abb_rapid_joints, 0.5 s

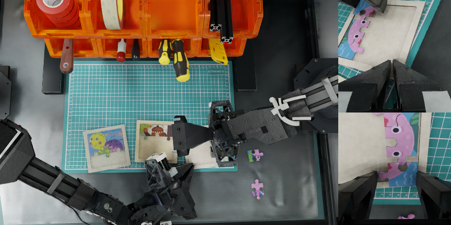R joints 20 11 32 -3 50 18, -101 -160 21, 6 -3 -100, 100 7 6, 39. L joints -35 47 -10 74 58 -98, -181 -83 19, 50 -69 -52, -86 -42 -28, 0. Camera -186 -10 790, 19 -3 -98, -2 -100 3
T_ROB_R: MoveAbsJ [20.0,11.0,31.6,-3.3,49.7,18.2], vmax, fine, tool0;
T_ROB_R: g_MoveTo 38.5;
T_ROB_L: MoveAbsJ [-35.2,47.0,-10.3,73.7,58.1,-98.0], vmax, fine, tool0;
T_ROB_L: g_MoveTo 0.0;

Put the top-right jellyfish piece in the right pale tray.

T_ROB_R: MoveAbsJ [19.9,11.0,31.3,-3.3,49.0,17.9], vmax, fine, tool0;
T_ROB_R: g_MoveTo 34.4;
T_ROB_L: MoveAbsJ [-35.1,47.2,-10.2,72.9,57.7,-97.5], vmax, fine, tool0;
